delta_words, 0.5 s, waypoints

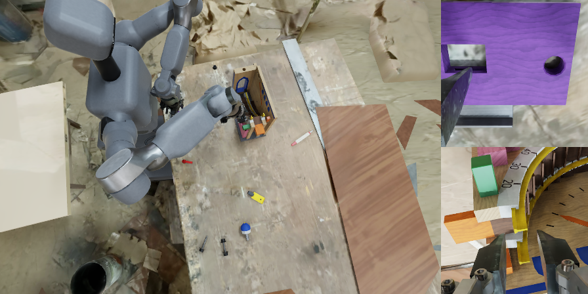R 133 830 375, 46 86 21, -24 -11 96, 26. L -230 1042 474, 0 100 0, 30 0 95, 88. Camera 1088, 1 96 26, 100 -1 0

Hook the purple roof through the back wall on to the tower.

R right 0 open 1 L right 1 down 36 tipaway 0 open 1
